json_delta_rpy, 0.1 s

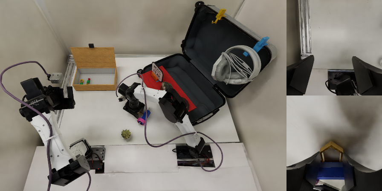R 241 13 15, -5 4 -100, 84 -54 -7, 43. L 192 369 278, 67 2 -74, 3 -100 -1, 80. Camera -180 5 950, 52 -2 -86, -2 -100 2

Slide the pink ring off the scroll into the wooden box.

{"right": {"position": {"x": 1.4, "y": -0.8, "z": 8.5}, "rotation": {"roll": 0.9, "pitch": 1.5, "yaw": 0.0}, "grip": 0.00}, "left": {"position": {"x": 4.8, "y": -3.1, "z": -5.7}, "rotation": {"roll": -0.7, "pitch": 0.8, "yaw": -2.3}, "grip": 0.93}}
